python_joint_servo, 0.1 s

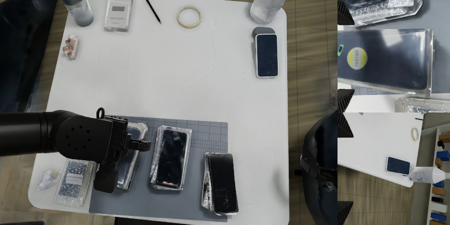R joints 28 -11 -33 -155 -5 68 42, 377 -339 144, 78 22 -59, 28 -96 2, 108. L joints 52 128 33 -132 -30 -12 -52, 344 201 79, 26 -4 -96, 14 99 -1, 108. Camera 197 59 914, 27 3 -96, 9 -100 0
right.servo_j([0.485, -0.199, -0.582, -2.707, -0.084, 1.181, 0.740])
right.gripper.move(0.108)
left.servo_j([0.913, 2.231, 0.576, -2.306, -0.532, -0.207, -0.908])
left.gripper.move(0.108)

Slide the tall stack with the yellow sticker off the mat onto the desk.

left.servo_j([0.967, 2.247, 0.566, -2.290, -0.568, -0.173, -0.890])
